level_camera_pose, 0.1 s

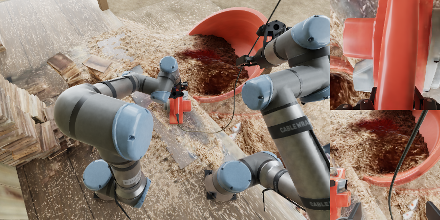R 346 509 522, 0 86 52, 100 0 -1, 88. L 78 821 630, 18 95 26, -98 20 -3, 51. Camera 926, 1 85 52, 100 -1 0
R586627380500586552600500499088 L520705408518595526402520497051

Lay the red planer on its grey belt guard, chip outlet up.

L522705408519595525402520500050
